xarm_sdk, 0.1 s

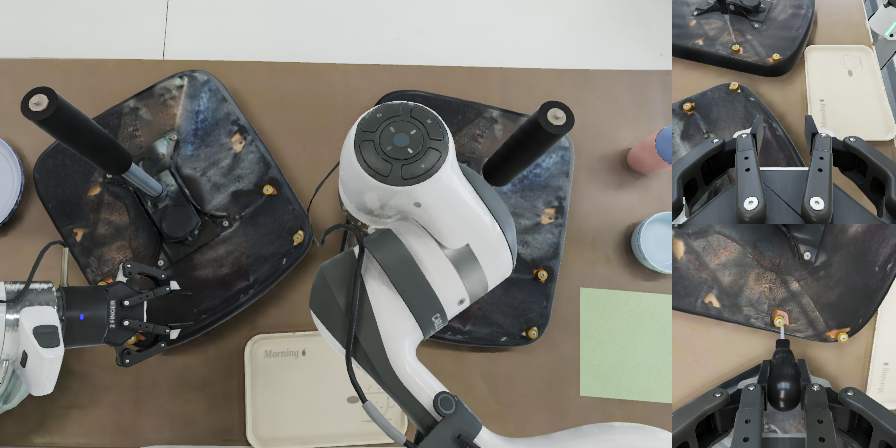R 558 -38 232, 0 -1 -100, -100 -4 0, 26. L 422 224 231, 5 -73 -68, -100 -7 0, 45. Camera 450 15 874, 15 -1 -99, 1 -100 1
right.set_servo_cartesian([557.9, -37.6, 232.3, -179.9, -0.4, -87.9])
right.set_gripper_position(253)
left.set_servo_cartesian([421.5, 223.9, 231.0, 180.0, -46.8, -86.2])
left.set_gripper_position(437)

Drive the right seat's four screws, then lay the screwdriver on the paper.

right.set_servo_cartesian([563.0, -39.4, 235.2, -180.2, 0.2, -55.2])
right.set_gripper_position(0)
left.set_servo_cartesian([421.6, 223.9, 230.9, 180.0, -46.8, -86.2])
left.set_gripper_position(433)
